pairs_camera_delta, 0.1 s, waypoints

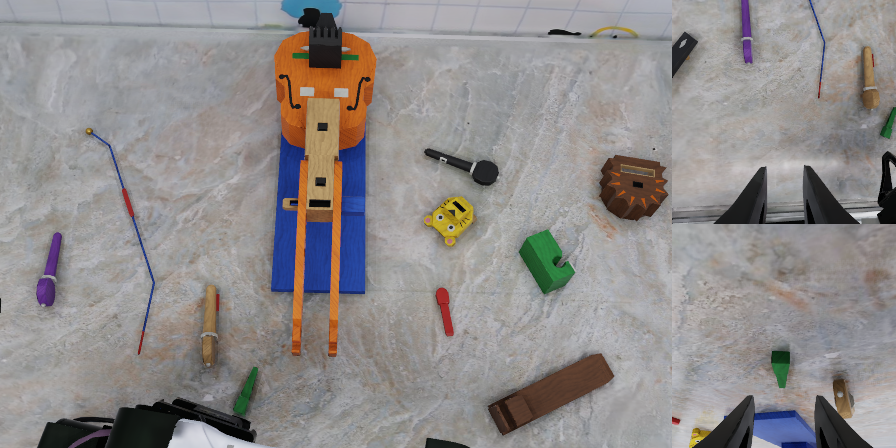R -121 214 768, 12 2 99, -95 -28 12, 32. L -312 73 640, 8 16 98, 100 -4 -7, 18. Camera 841, 2 -47 -88

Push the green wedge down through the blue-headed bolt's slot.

R: position x=+2 y=-3 z=-2 rotation rx=+2.1 ry=+0.6 rz=-0.6 grip=+1 | L: position x=+2 y=+0 z=-3 rotation rx=+0.4 ry=+0.7 rz=+0.2 grip=-1
